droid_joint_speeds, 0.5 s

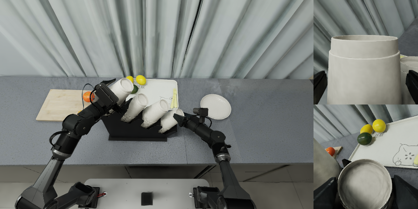R joints -3 71 -45 87 39 -65, 332 -159 178, 72 62 -31, 40 -74 -54, 62. L joints -25 71 -84 -12 30 43, 333 105 362, 84 -49 -22, -53 -67 -53, 91. Camera -82 -27 883, 56 -2 -83, 1 -100 3

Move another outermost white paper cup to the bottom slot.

[0.01, -0.01, 0.01, 0.01, -0.02, -0.01, 0.52, 0.00, 0.00, 0.00, 0.01, -0.01, 0.00, 0.14]
